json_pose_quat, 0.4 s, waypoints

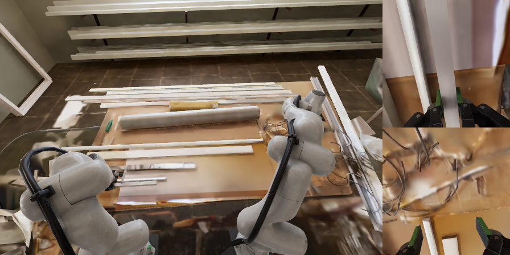R 581 -717 207, 0 1 -100, -100 4 0, 88. L 368 499 53, 0 1 -100, -100 1 0, 24. Camera -111 -1 1145, 65 -3 -76, -7 -100 -2
{"right": {"position": [0.581, -0.717, 0.207], "rotation": [0.001, -0.694, 0.720, 0.004], "gripper": 0.088}, "left": {"position": [0.368, 0.499, 0.053], "rotation": [0.001, -0.703, 0.711, 0.004], "gripper": 0.024}}

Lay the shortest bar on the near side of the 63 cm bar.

{"left": {"position": [0.369, 0.515, 0.053], "rotation": [0.001, -0.697, 0.717, -0.001], "gripper": 0.000}}
